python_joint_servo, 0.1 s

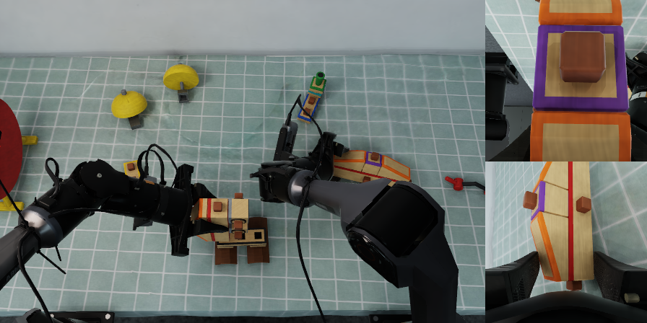R joints 44 120 -64 -57 65 19, 345 -197 37, 41 -64 -65, -73 19 -66, 60. L joints -26 78 -42 -64 52 -76, 190 40 167, -1 -77 -64, 100 0 0, 31. Camera -7 -3 852, 40 0 -92, 1 -100 0
right.servo_j([0.760, 2.095, -1.109, -0.989, 1.142, 0.323])
right.gripper.move(0.060)
left.servo_j([-0.448, 1.360, -0.731, -1.121, 0.902, -1.327])
left.gripper.move(0.031)

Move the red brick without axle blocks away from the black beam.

right.gripper.move(0.070)
left.gripper.move(0.000)
